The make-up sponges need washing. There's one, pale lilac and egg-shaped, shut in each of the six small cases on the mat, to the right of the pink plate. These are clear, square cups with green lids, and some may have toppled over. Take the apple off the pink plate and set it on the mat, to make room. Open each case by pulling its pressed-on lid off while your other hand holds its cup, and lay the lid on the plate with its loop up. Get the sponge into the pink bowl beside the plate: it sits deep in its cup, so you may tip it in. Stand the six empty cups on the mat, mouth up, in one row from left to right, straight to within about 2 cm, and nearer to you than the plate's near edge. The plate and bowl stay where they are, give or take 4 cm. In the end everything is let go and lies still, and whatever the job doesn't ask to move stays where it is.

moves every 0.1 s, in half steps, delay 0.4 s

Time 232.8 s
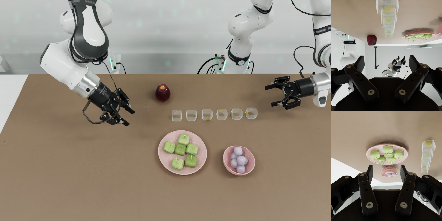C553 R470675370568570479529500596054e409580490 L607682406408539498502500400088e622584490

hold
hold
hold
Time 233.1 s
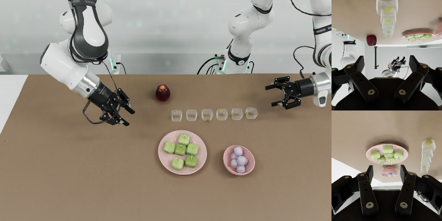C553 R470675370568570479529500596054e409580490 L607682406408539498502500400088e622584490

done
